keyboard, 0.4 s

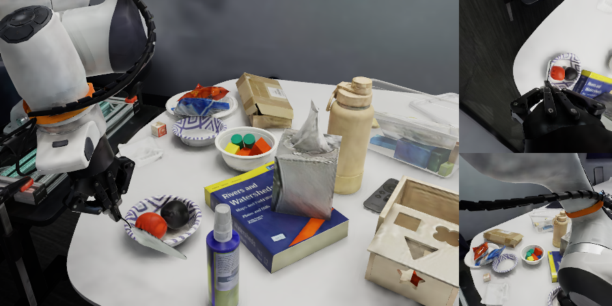R -198 462 565, 13 98 15, 65 -20 73, 2. Camera 577, 0 52 86, 100 0 0

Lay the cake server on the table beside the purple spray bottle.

> d4 f13 s16 x2
